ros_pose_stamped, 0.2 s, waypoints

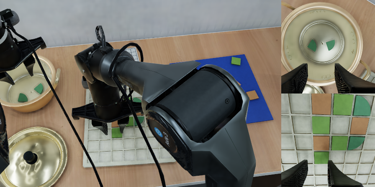R 250 28 37, -15 -5 -99, -5 -100 5, 33. L 375 234 118, 10 2 -100, 46 -89 3, 42. Camera -31 -5 655, 51 -6 -86, -11 -99 0
right_pose: {position: {x: 0.2505, y: 0.0277, z: 0.0367}, orientation: {x: 0.997, y: -0.029, z: -0.074, w: 0.025}}
right_gripper: {position: 0.0329}
left_pose: {position: {x: 0.3748, y: 0.2343, z: 0.1177}, orientation: {x: 0.970, y: 0.238, z: 0.049, w: 0.001}}
left_gripper: {position: 0.0419}

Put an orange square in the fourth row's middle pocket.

right_pose: {position: {x: 0.2488, y: -0.0019, z: 0.0528}, orientation: {x: 0.996, y: -0.049, z: -0.065, w: 0.026}}
right_gripper: {position: 0.0453}
left_pose: {position: {x: 0.3748, y: 0.2343, z: 0.1177}, orientation: {x: 0.970, y: 0.237, z: 0.050, w: 0.001}}
left_gripper: {position: 0.0424}
